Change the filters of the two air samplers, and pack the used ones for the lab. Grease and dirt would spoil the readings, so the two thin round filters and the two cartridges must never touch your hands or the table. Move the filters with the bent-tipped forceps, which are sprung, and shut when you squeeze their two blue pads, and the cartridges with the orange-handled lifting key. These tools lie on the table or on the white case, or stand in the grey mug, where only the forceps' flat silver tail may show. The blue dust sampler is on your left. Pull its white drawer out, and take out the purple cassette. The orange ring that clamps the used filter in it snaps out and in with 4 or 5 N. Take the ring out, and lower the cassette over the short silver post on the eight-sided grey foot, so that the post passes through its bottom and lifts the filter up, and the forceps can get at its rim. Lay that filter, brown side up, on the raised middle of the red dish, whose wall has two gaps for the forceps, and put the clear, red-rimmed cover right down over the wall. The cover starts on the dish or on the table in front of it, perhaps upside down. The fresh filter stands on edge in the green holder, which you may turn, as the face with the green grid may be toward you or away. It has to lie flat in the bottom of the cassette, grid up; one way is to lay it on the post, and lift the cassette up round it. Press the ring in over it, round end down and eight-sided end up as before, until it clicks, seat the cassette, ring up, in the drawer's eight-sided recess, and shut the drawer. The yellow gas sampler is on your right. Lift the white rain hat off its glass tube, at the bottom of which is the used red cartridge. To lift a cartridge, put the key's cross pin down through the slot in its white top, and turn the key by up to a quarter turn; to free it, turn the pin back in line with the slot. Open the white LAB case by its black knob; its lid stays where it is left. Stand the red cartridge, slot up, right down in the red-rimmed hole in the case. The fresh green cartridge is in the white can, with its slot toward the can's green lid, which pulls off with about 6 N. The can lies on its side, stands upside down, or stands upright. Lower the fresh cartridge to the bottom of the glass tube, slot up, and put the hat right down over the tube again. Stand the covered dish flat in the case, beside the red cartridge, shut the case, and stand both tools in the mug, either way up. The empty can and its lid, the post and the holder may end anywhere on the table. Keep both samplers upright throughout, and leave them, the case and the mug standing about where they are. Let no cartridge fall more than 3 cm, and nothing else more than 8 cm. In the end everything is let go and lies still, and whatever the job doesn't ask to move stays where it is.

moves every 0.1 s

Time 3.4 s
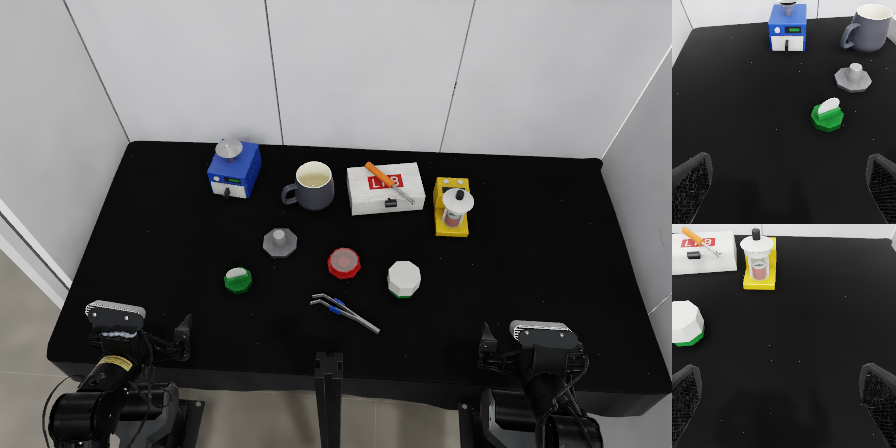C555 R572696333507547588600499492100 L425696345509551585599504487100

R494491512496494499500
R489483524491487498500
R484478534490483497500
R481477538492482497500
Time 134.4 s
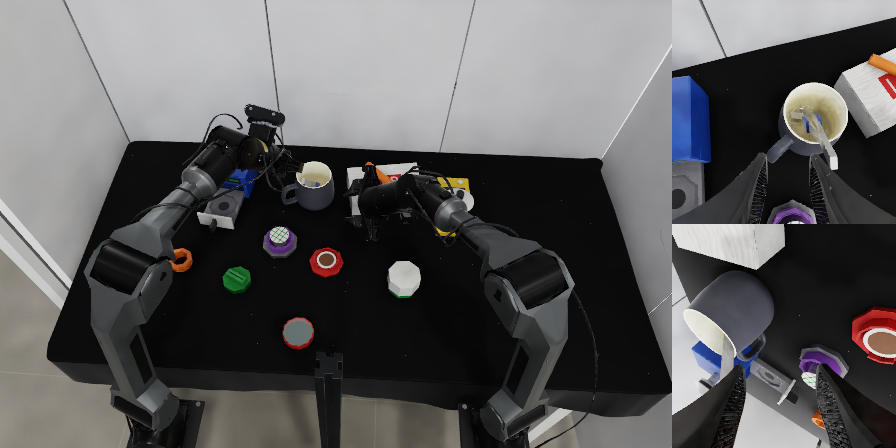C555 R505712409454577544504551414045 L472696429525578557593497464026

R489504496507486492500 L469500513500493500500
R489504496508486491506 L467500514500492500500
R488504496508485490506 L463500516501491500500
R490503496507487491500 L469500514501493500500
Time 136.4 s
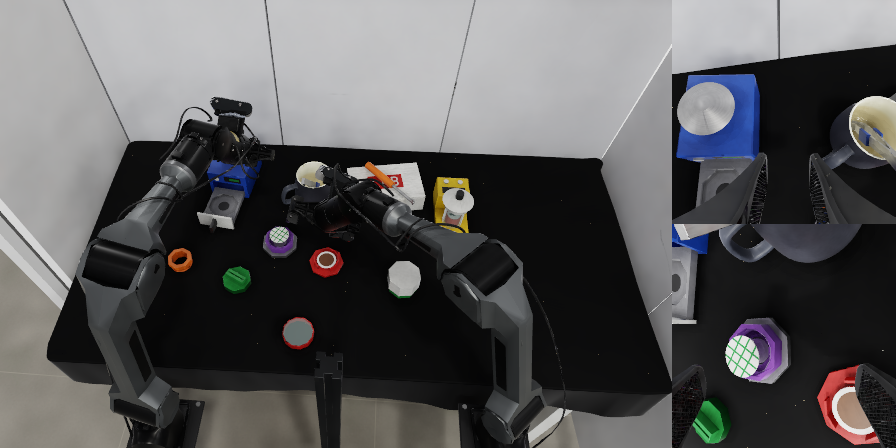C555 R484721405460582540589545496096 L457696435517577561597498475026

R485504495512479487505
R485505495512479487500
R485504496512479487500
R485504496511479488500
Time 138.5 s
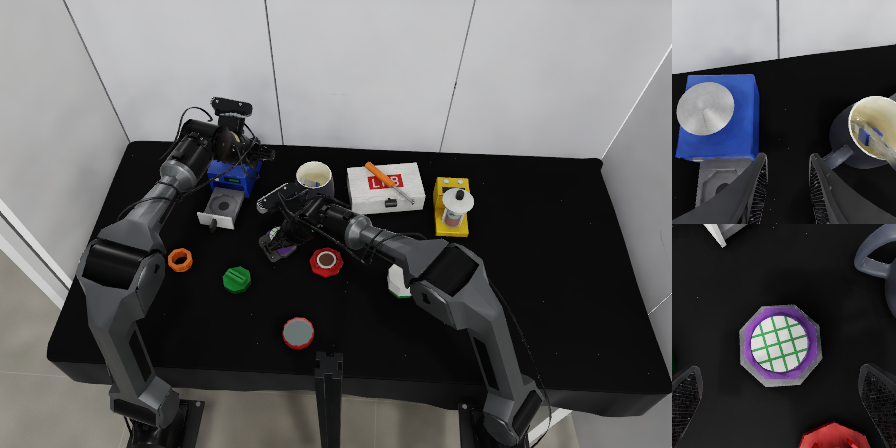C555 R471727402465583543578500563099 L457696435517577561597498475026

R499498499
hold
hold
hold
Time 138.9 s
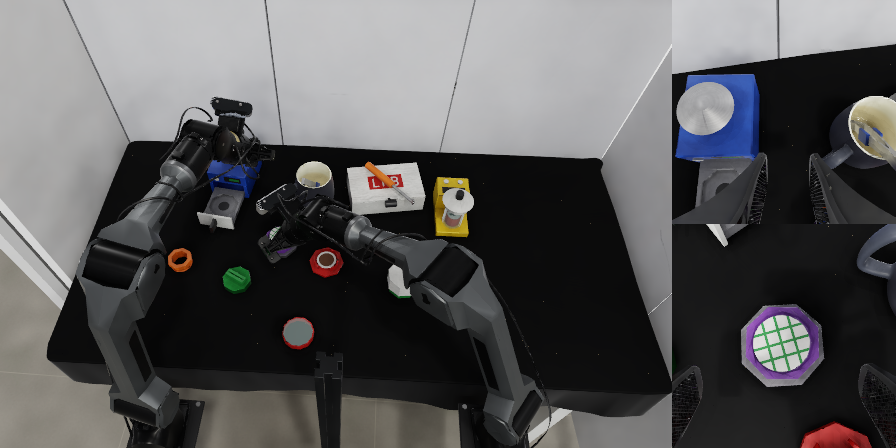C555 R471727401465583543577500563099 L457696435517577561597498475026

R500498500
R495510508500501500473
R490523515500501500473
R489525516500501500485
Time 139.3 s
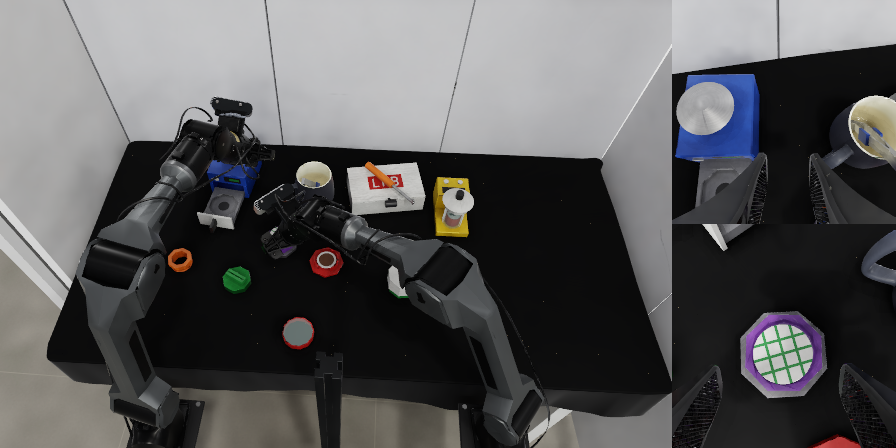C555 R469730403465583543577500564073 L457696435517577561597498475026

R492525515
R493521513
R495515512
R497511510
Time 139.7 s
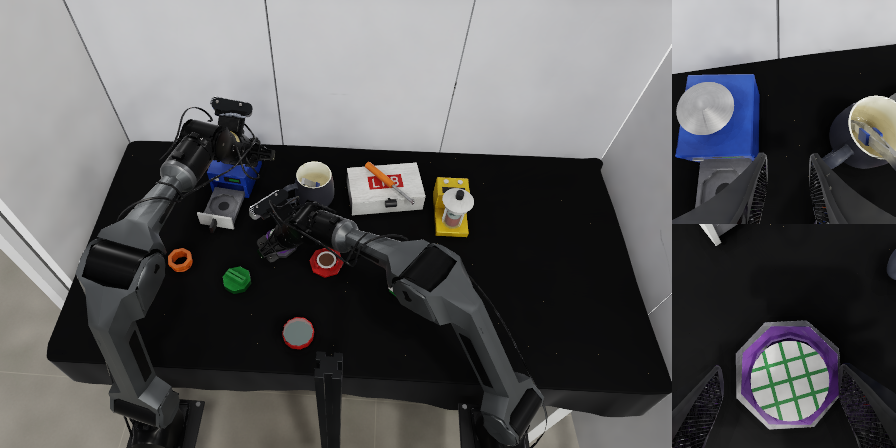C555 R466736405465583543577500564072 L457696435517577561597498475026

R500507508
R501504507
R501503506
R501503506
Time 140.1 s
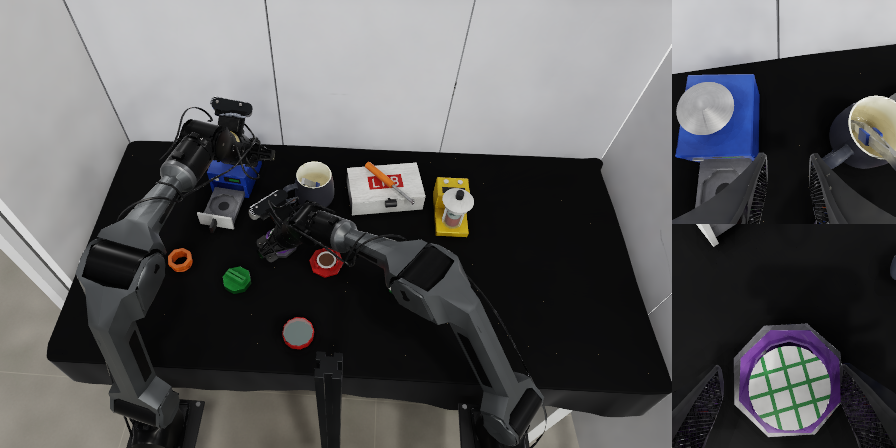C555 R466737406465583543577500564072 L457696435517577561597498475026

R502503505
R502503505
R502502504500501500480
R501501503500501500480
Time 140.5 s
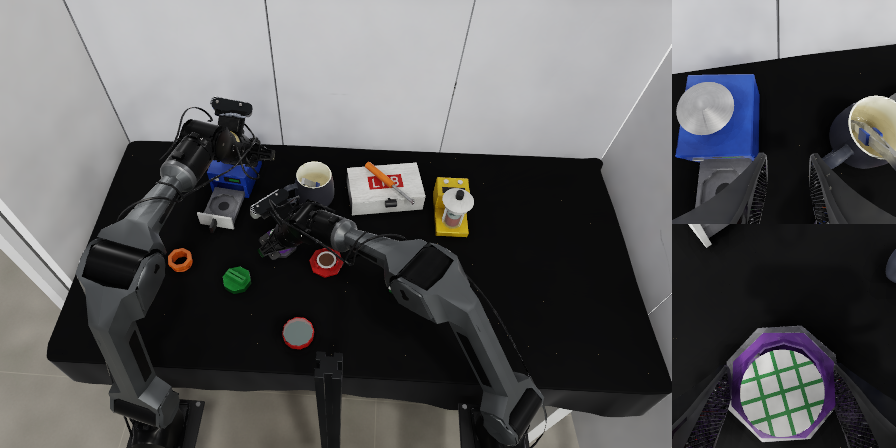C555 R466738407465583543577500563061 L457696435517577561597498475026

R500500501500501500490
R500500500499500500492
R500500500499500500492
R500500500499500500492
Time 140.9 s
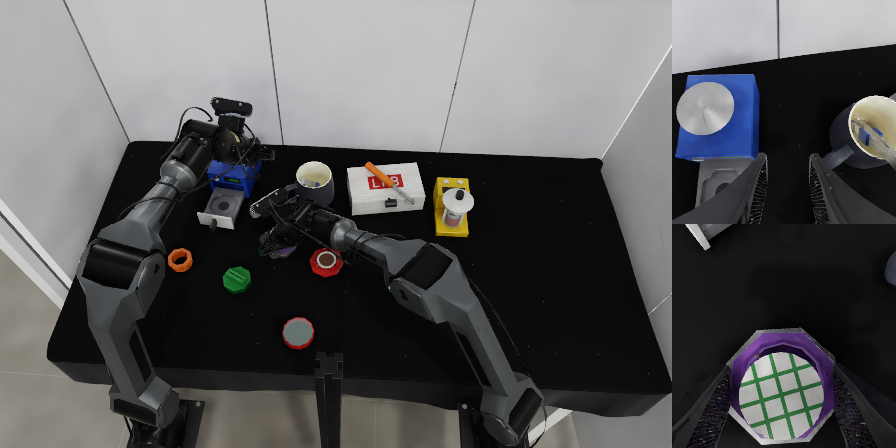C555 R466738407465583543577500563060 L457696435517577561597498475026

hold
hold
R501497499
R501495498
